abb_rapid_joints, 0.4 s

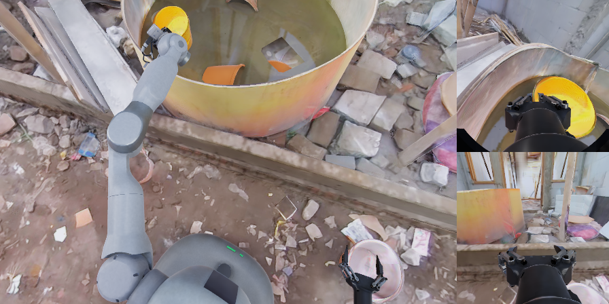R joints -102 57 72 134 45 -31 -18, 419 -338 515, 93 25 -29, 26 -97 0, 97. L joints 143 49 -101 -25 -147 -1 -50, 734 758 585, 41 74 -53, 89 -22 39, 14. Camera 188 41 1411, 30 19 -94, 55 -84 0
T_ROB_R: MoveAbsJ [-102.3,56.8,71.8,134.3,44.9,-30.8,-18.5], vmax, fine, tool0;
T_ROB_R: g_MoveTo 96.6;
T_ROB_L: MoveAbsJ [142.7,48.5,-100.5,-24.6,-146.8,-0.7,-50.2], vmax, fine, tool0;
T_ROB_L: g_MoveTo 13.7;

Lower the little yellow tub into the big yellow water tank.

T_ROB_L: MoveAbsJ [142.7,48.4,-100.6,-24.7,-146.7,-0.7,-50.3], vmax, fine, tool0;
T_ROB_L: g_MoveTo 53.3;
